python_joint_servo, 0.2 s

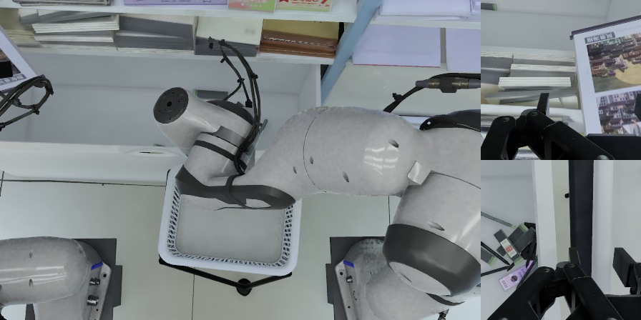R joints 36 7 23 -137 -7 125 -23, 224 -18 389, -12 -30 -95, -99 10 10, 42. L joints 4 -63 8 -161 3 127 6, 348 422 675, 47 0 -88, -2 100 -1, 89. Camera -3 -8 1453, 23 -3 -97, -1 -100 3
right.servo_j([0.622, 0.122, 0.394, -2.394, -0.116, 2.176, -0.401])
right.gripper.move(0.042)
left.servo_j([0.066, -1.092, 0.141, -2.809, 0.056, 2.208, 0.102])
left.gripper.move(0.089)

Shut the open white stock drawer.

right.servo_j([0.643, 0.042, 0.416, -2.342, -0.068, 2.116, -0.409])
right.gripper.move(0.038)
